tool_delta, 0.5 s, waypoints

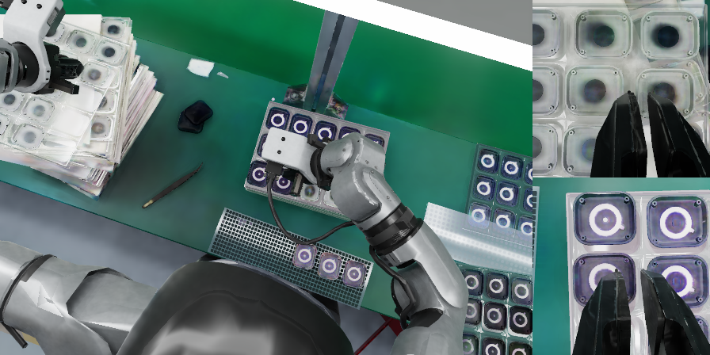R 35 656 160, -47 87 13, 29 1 96, 11. L -274 530 281, 17 87 46, 94 0 -33, 8. Camera 720, 0 98 22, 100 0 0

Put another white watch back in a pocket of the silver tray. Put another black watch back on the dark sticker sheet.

R493501510499499499499 L496501511500500501499
